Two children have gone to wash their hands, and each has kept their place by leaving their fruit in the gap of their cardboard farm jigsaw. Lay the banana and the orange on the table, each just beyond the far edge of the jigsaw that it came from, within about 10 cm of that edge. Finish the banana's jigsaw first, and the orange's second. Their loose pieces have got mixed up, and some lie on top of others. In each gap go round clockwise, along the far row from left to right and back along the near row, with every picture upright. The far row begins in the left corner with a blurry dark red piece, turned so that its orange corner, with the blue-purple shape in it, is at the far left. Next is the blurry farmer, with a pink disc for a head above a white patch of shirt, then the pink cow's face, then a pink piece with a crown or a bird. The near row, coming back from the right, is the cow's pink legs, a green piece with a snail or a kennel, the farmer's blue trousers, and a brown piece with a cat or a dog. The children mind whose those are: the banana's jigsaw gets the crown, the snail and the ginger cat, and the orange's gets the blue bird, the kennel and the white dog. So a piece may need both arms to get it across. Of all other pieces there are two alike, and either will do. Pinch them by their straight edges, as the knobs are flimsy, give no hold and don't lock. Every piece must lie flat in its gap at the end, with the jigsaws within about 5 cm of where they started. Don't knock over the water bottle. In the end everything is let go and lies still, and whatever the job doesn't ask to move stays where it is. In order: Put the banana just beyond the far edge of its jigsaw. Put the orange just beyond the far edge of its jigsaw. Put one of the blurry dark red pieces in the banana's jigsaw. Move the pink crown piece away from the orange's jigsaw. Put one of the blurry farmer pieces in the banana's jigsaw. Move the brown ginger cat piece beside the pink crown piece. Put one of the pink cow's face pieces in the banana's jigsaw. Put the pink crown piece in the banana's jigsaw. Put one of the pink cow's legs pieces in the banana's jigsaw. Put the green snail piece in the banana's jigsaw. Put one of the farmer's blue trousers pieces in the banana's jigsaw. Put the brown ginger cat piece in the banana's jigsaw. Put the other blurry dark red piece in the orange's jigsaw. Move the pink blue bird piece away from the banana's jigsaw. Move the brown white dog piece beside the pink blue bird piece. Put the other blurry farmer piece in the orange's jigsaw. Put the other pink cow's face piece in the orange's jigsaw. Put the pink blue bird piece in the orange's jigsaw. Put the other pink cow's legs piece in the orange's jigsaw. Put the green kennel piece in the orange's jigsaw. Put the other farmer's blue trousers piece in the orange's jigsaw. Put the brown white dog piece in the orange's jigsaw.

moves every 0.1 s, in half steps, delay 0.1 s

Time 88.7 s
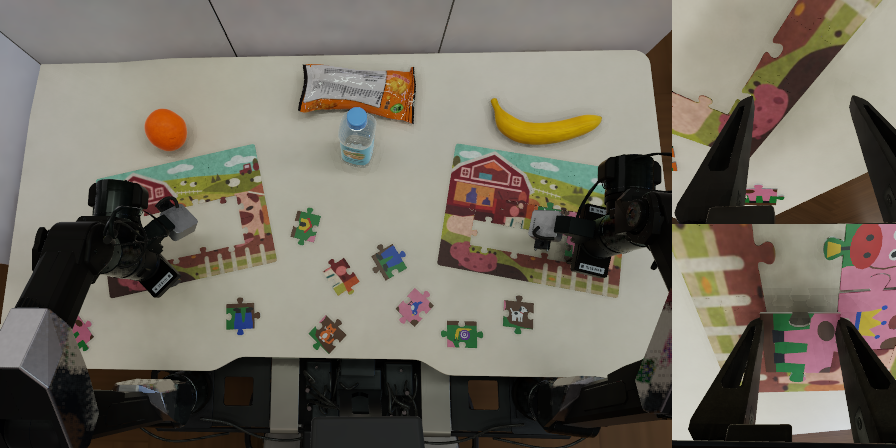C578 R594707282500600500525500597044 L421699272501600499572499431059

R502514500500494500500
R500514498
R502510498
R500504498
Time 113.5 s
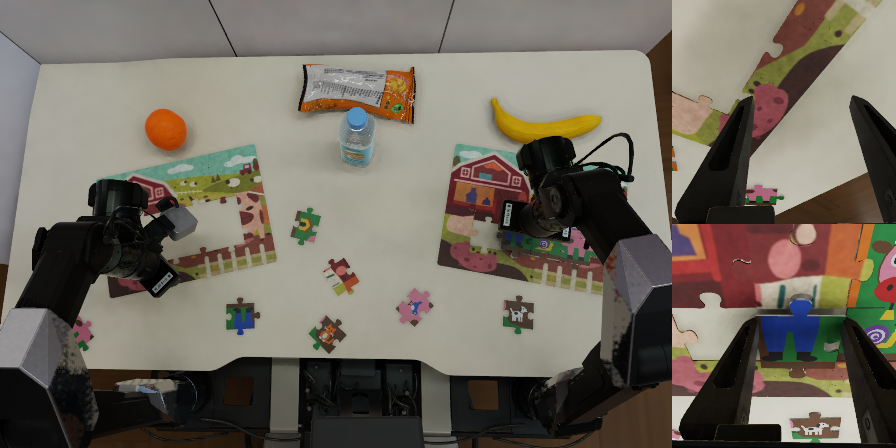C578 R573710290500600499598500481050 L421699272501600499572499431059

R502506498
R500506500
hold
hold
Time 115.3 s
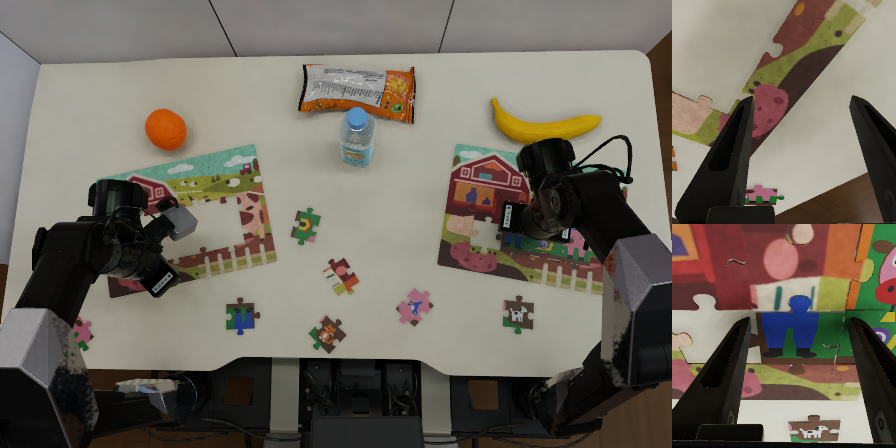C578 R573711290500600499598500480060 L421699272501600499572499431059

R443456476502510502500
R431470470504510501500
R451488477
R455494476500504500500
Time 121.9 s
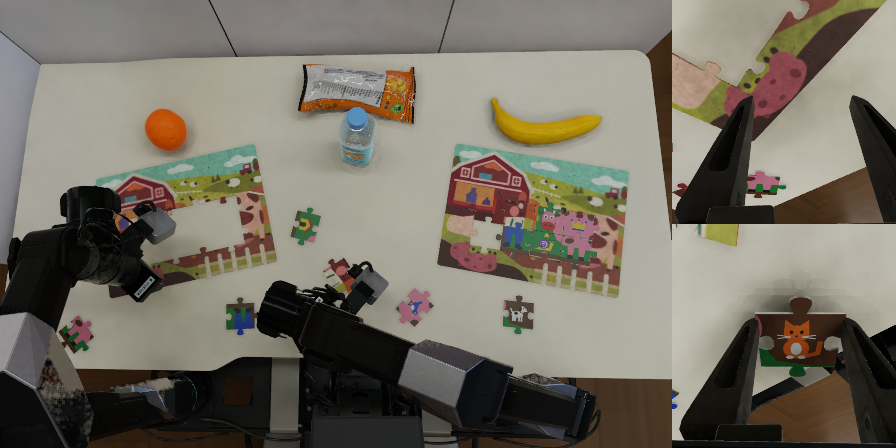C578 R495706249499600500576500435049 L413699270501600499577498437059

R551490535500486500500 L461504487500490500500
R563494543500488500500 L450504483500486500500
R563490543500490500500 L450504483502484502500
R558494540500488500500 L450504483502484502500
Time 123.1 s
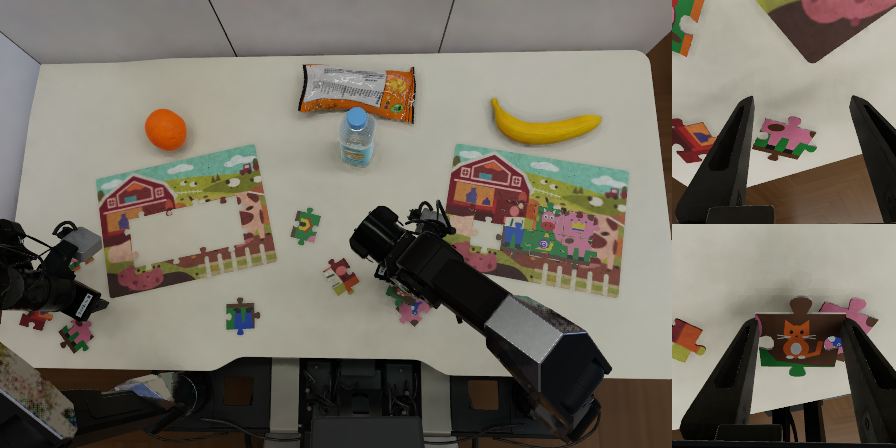C578 R525704268500600499593499463049 L387701260501600499591499458059

R558498538502488500500 L448508483500484500500
R558498538500488500500 L450508483500484500500
R556498537500488500500 L448506483500486500500
R556498537500490500500 L448506485500486500500
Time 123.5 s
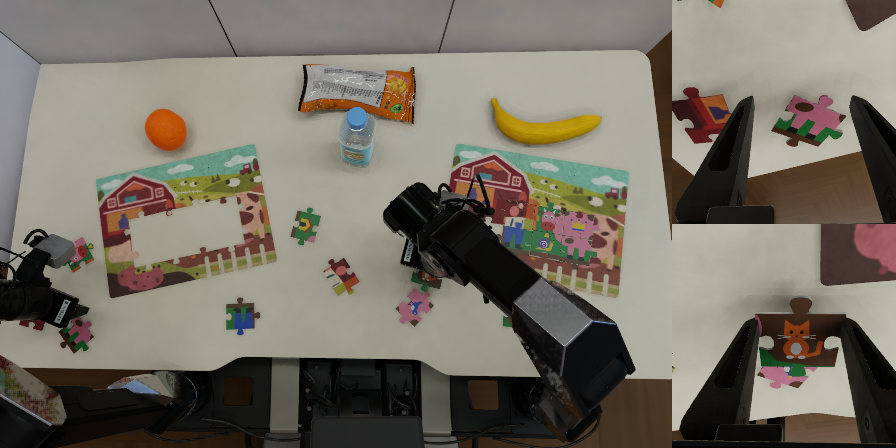C578 R535704275501600499597499474049 L378702257501600500594499466059

R556498537500488500500 L448508483500486500500
R558498538500494500500 L448508483500488500500
R558498536500498500500 L448508483500490500500
R558500536 L450510485498494500500
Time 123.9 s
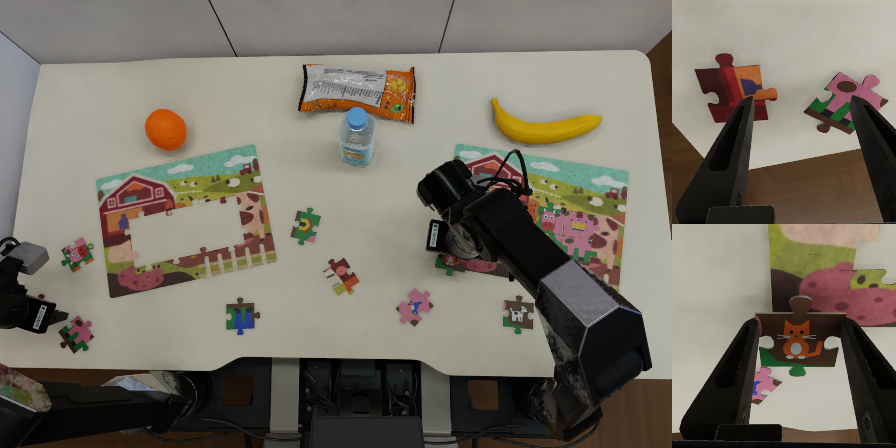C578 R544704282500600499598499482049 L369703254500600500596500473059

R558502536 L452514484
R555504535 L459514485
R546506530 L467514488
R533504524 L476510492
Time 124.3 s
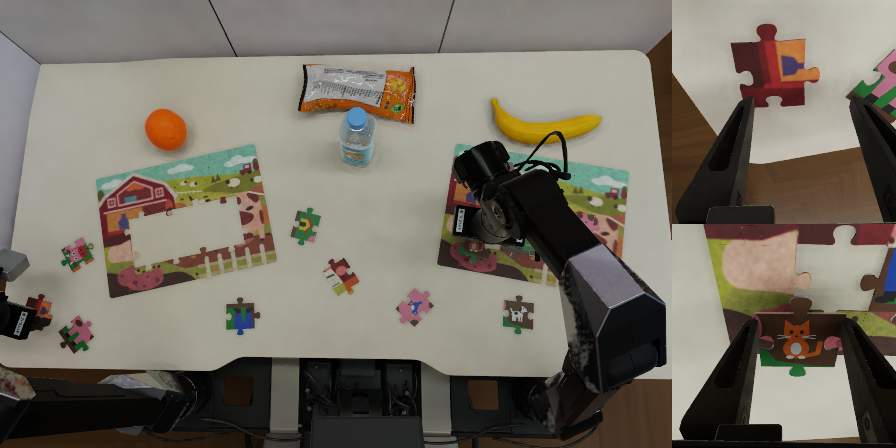C578 R554705287500600498598499483049 L361705251500600500597500475059

R526506520 L480510493
R524508518 L483510495
R523508516 L485512495
R516506509 L491508498
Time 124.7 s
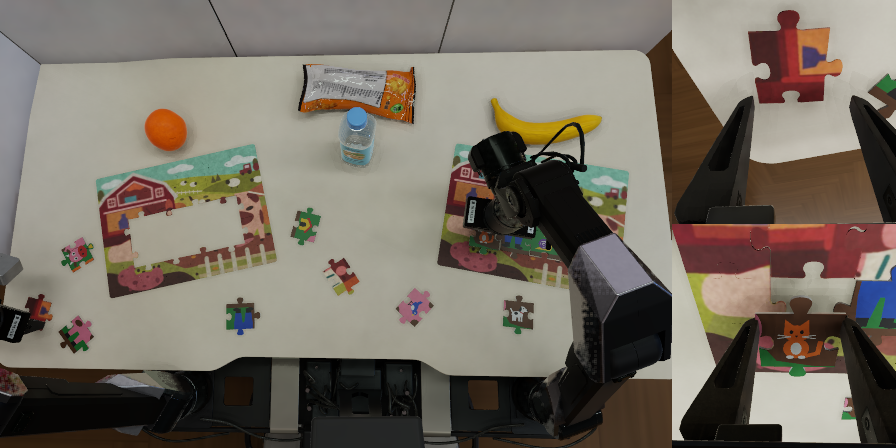C578 R559706291500600499598500482049 L358706250501600500597499475059

R509508504 L494508499
R507512503 L494510499
R507516503 L493512497
R507516503 L495514497
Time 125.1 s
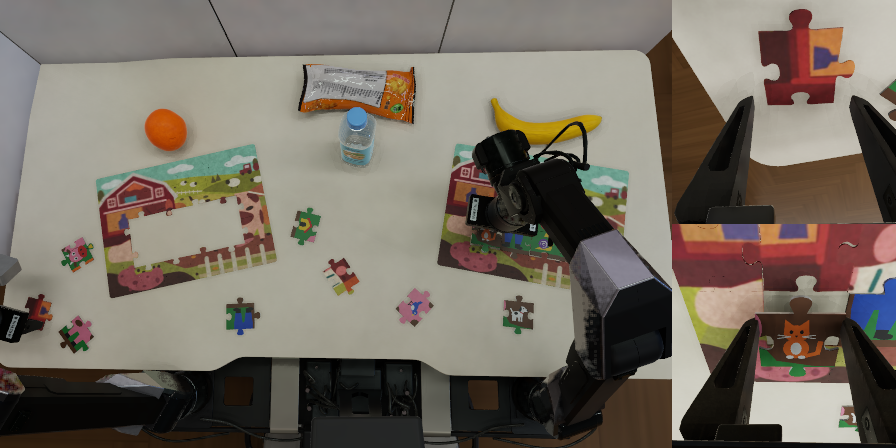C578 R559707292500600500598500482049 L356707250500600500597500475059

R506516501 L500516498
R506510501 L500510498
R506504501 L500506498
R506500501
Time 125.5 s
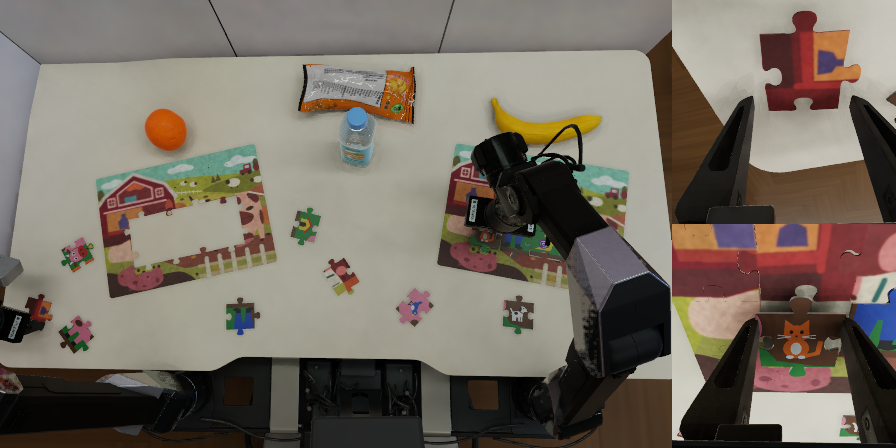C578 R560710292500600499598500482049 L356709250500600500597500475059

R506500501
R506500501
R505500503
hold
hold
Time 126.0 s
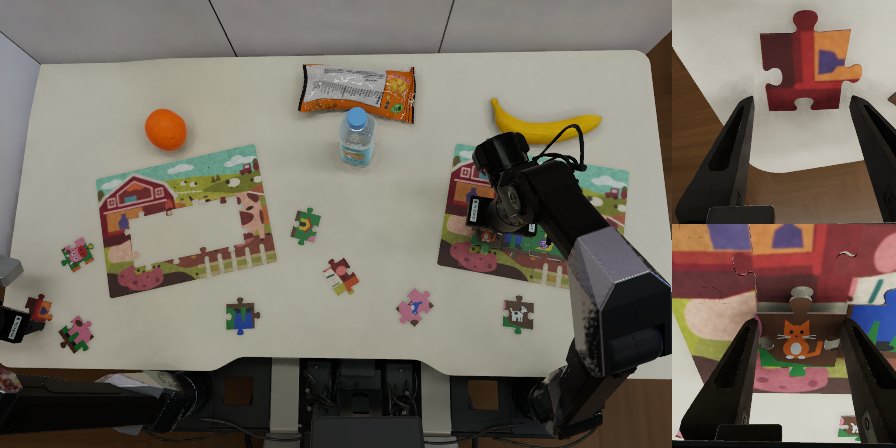C578 R560710292500600499598500482049 L356709250500600500597500475059

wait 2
R500502500500500500507 L502504500502498500500
R500504500 L506510497
R500504500 L505510495500496500500
R500506498 L504510499
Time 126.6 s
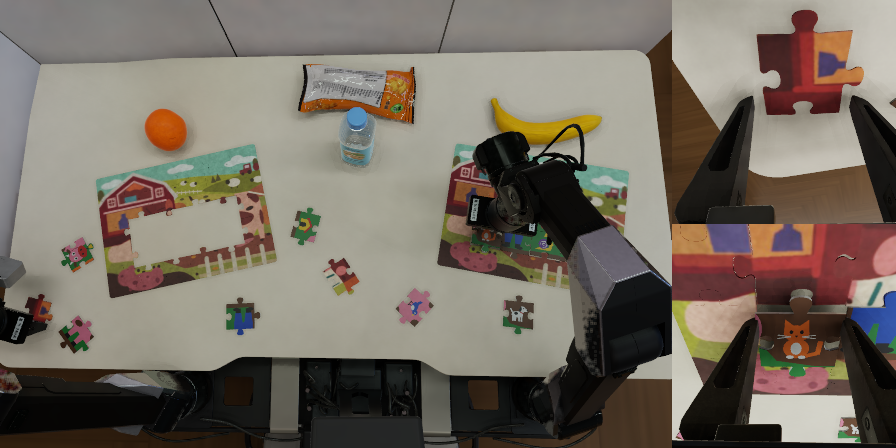C578 R560710292500600499598500482050 L356711249500600499597499476059

R500508498 L500510502
R500506500 L500508502
L500504502502500500479
L502504502502500498479
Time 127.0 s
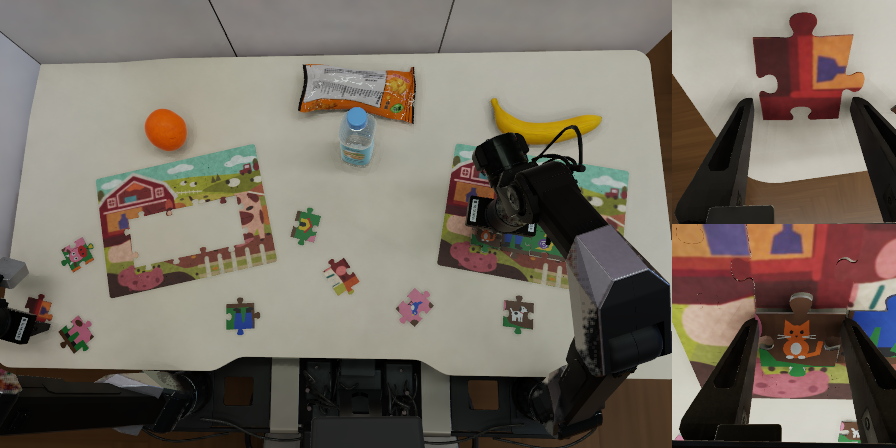C578 R560711292500600499598500482050 L356712249500600500597500477059

L498504500500500500487
L498504500500500500495
R500502498500500500514 L498504502500500500495
R500500498500500500510 L498504502500500500495
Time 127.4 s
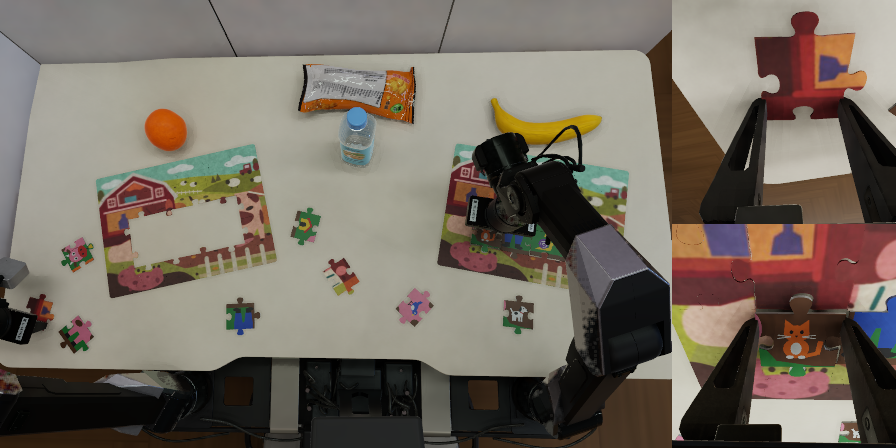C578 R560711292500600499598500482052 L357712249500600500597500477044

R500500498500500500505 L498504500500500500505
L498504500
L498504502
L498504502
L498504500
L498504500
L498504502
L498504502
L498504500
L498504500
L498504502
L498504500
R500492500 L498492500
R500486500 L498478500
R495482497500504500500 L517466515500482500500
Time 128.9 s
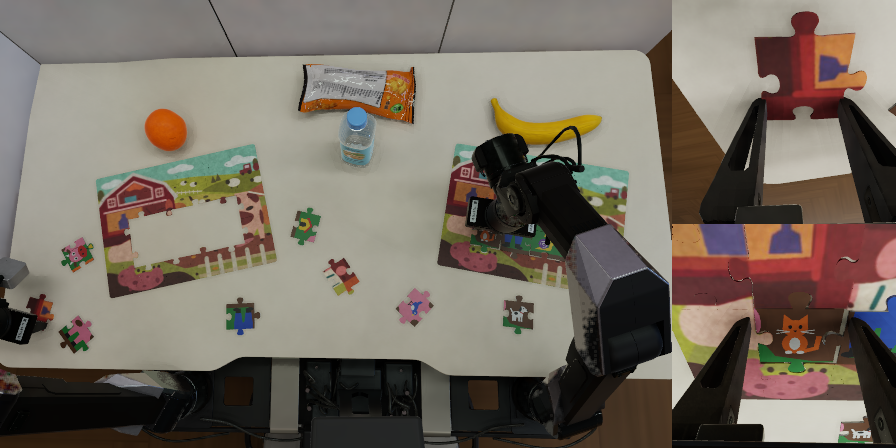C578 R560711292500600499598499482060 L357712249501600500597499477044

R490480492 L534458530500466500500
R480478481500510500500 L549464544502464502500
R471478473502514502500 L551474547502464502500
R468484467502514502500 L553484543500464502500
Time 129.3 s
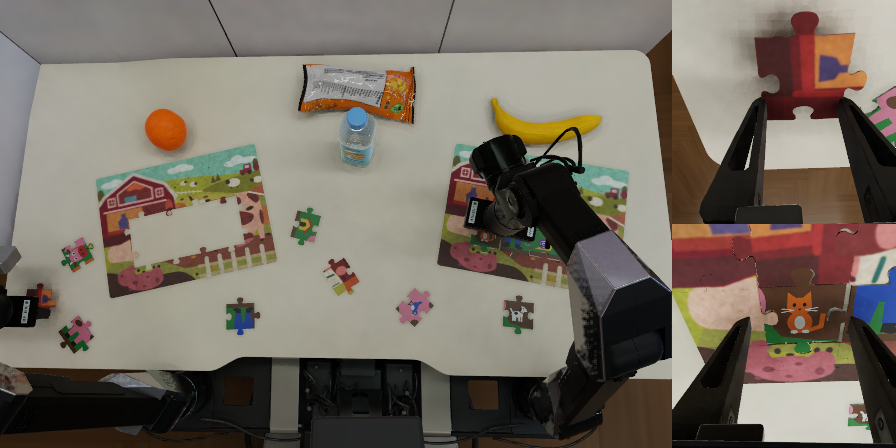C578 R559708290501600498597499475060 L362706255501600500600499502044

R467488465500514500500 L552490539500466500500
R467494465500514500500 L550494538500466500500
R467496465500512500500 L547494536500464500500
R469496465500512500500 L547494536502464500500
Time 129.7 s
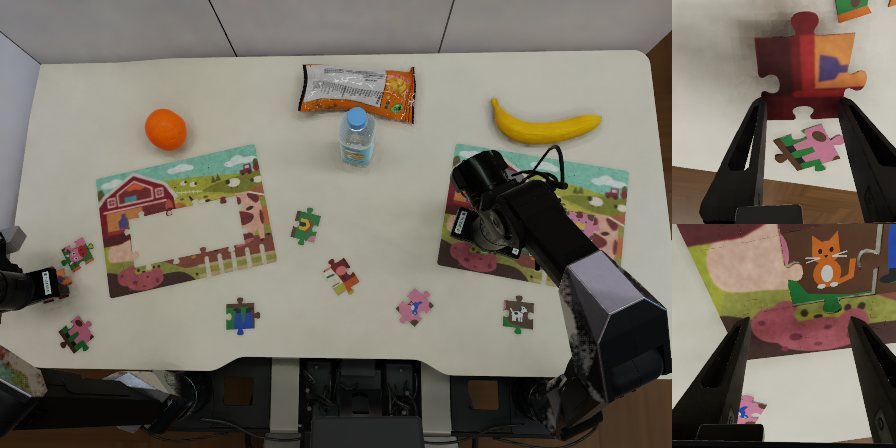C578 R553706284501600499593499463060 L371705262500600500595500531044

R470496469500514500500 L547494536502464500500
R470498469500514500500 L547496536500464500500
R470498467500514500500 L547496536500466500500
R470498467500514502500 L547496536500466498500
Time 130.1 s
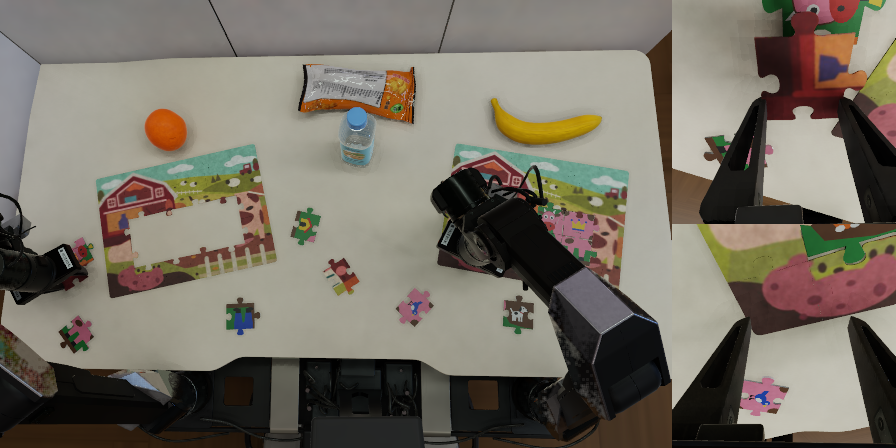C578 R547706278501600499588499453060 L379705269500600500582500557044

R470498467500514502500 L547496536500464498500
R470500467500514500500 L548498538500464500500
R470500467500512500500 L547498536500466500500
R470500469500512500500 L547498536500466500500
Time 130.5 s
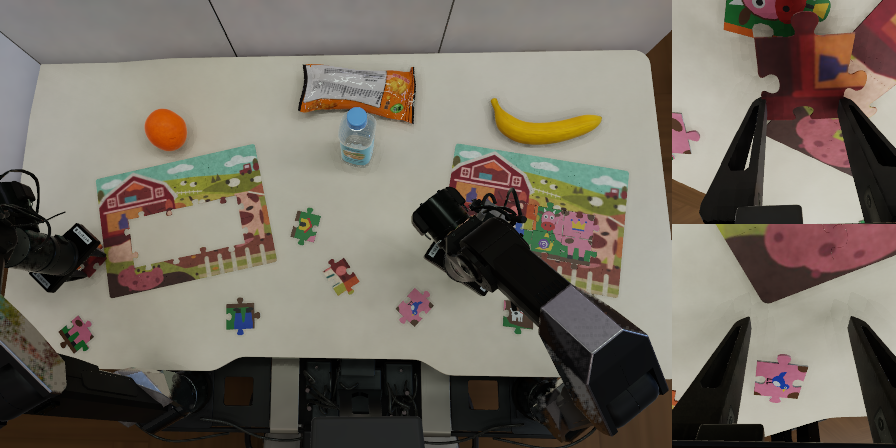C578 R543706273501600499583499444060 L386705275500600500564500576044

R470500469500514502500 L545498536500464498500
R470500469500514502500 L547498536500464498500
R471500467500514500500 L547500536500464500500
R474502470500508500500 L547500536500464500500
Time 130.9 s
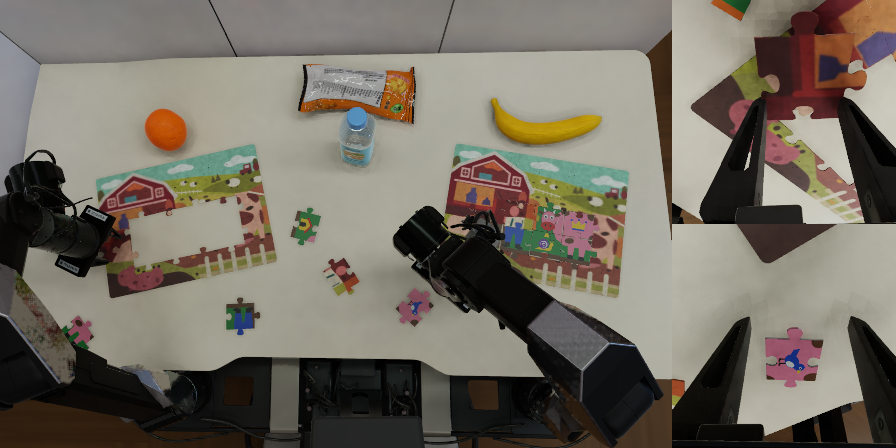C578 R537706266500600500574499433060 L395705283500600500536500593044

R477504474 L547500534500464498500
R480504479 L545502532500466498500
R482504481 L540504527500470498500
R487504486 L528502519500480500500
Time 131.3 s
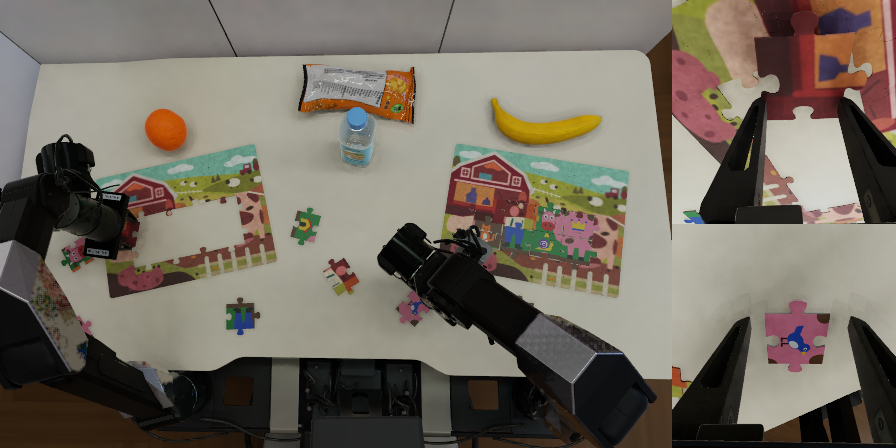C578 R533707263501600500573499431060 L402705288500600500512500599044

R492504489 L521504514500478500500
R492506491 L519504513500474500500
R492506491 L518504511500478498500
R495506493 L514506510500480500500
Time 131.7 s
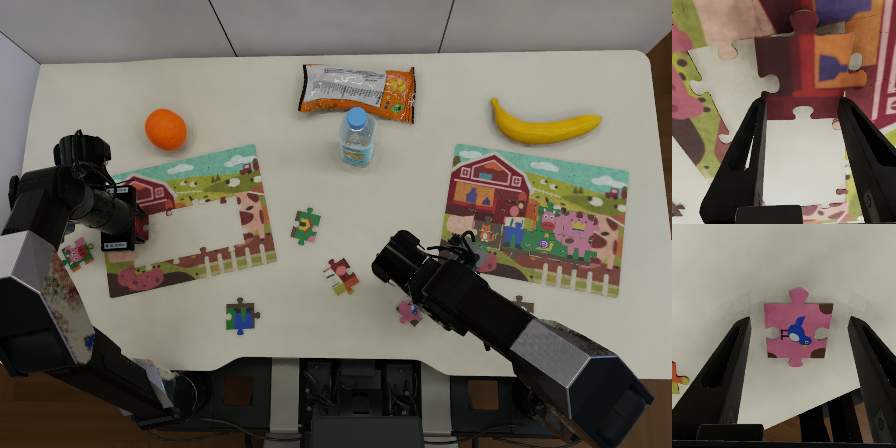C578 R531707261500600500573500432060 L406707291500600500492500600044

R495506495 L509510506500480500500
R497506494 L507510503500484500500
R497508496 L504512501500492500500
R497508496 L504512501
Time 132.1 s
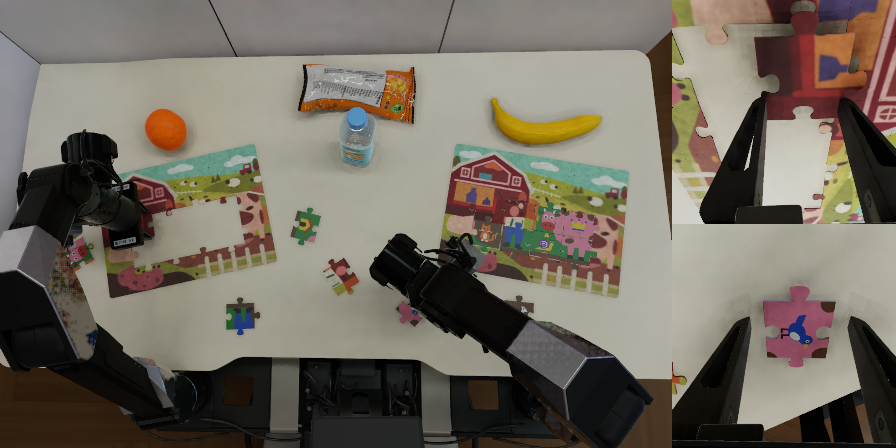C578 R530708260500600500573500432060 L407708293500600500479500598044

R497506496 L506508499
R499504496 L504502499
L504498499
L504498501
